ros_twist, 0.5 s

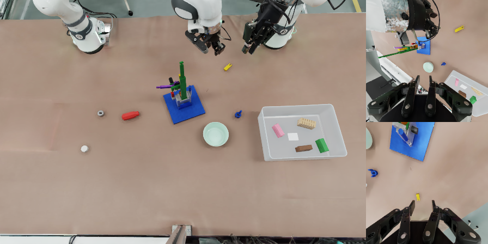R 194 158 178, -13 15 -98, -75 -66 -1, 50. L 353 264 366, 41 -35 -84, -31 81 -49, 28. Camera 871 50 1022, -35 -4 -94, 0 100 -4

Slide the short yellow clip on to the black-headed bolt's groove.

right_twist: {linear: {x: -0.011, y: 0.079, z: -0.092}, angular: {x: 0.01, y: 0.03, z: 0.06}}
right_gripper: {position: 0.050}
left_twist: {linear: {x: -0.001, y: 0.000, z: -0.001}, angular: {x: 0.00, y: 0.00, z: 0.00}}
left_gripper: {position: 0.028}
